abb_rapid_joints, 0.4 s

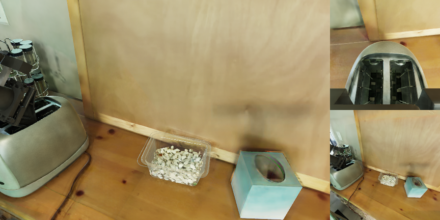R joints -8 77 81 -49 -4 -4, 338 -41 153, 70 -3 -71, -5 -100 0, 37. Camera 65 -574 540, 75 35 -56, 44 -90 4
MoveAbsJ [-8.3,77.1,80.9,-49.3,-3.8,-3.6], vmax, fine, tool0;
g_MoveTo 36.8;

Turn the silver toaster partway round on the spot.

MoveAbsJ [-8.3,77.2,81.5,-48.4,-3.8,-3.6], vmax, fine, tool0;
g_MoveTo 0.0;
